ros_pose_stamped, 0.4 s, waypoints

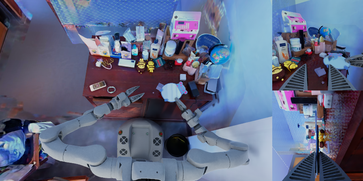R 471 -253 60, 82 58 -2, -3 0 -100, 6. L 493 37 170, 56 -80 -21, -82 -57 -1, 53. Camera 77 51 1323, 34 1 -94, 4 -100 0
right_pose: {position: {x: 0.4707, y: -0.2530, z: 0.0600}, orientation: {x: -0.631, y: 0.335, z: -0.316, w: 0.624}}
right_gripper: {position: 0.0063}
left_pose: {position: {x: 0.4925, y: 0.0366, z: 0.1704}, orientation: {x: 0.689, y: -0.362, z: 0.558, w: 0.287}}
left_gripper: {position: 0.0525}

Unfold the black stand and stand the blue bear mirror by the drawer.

right_pose: {position: {x: 0.5246, y: -0.2014, z: 0.1335}, orientation: {x: -0.617, y: 0.335, z: -0.236, w: 0.672}}
right_gripper: {position: 0.0000}
left_pose: {position: {x: 0.4925, y: 0.0365, z: 0.1705}, orientation: {x: 0.689, y: -0.362, z: 0.558, w: 0.287}}
left_gripper: {position: 0.0534}
